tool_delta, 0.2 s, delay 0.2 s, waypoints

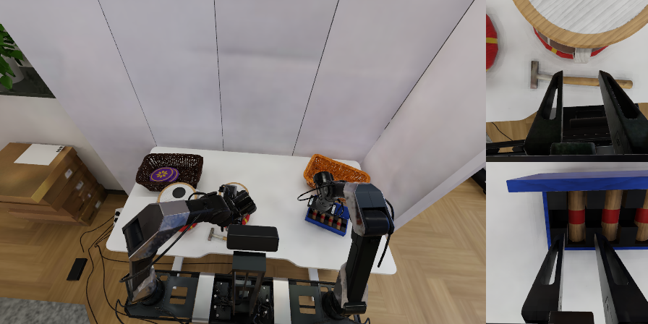R 351 857 454, 9 98 19, 90 0 -44, 29. L -35 753 377, 4 88 47, 99 3 -13, 33. Camera 928, 2 76 65, 100 -2 0

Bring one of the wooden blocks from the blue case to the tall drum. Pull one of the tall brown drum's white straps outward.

R498498530500500500499 L502504518500499500501
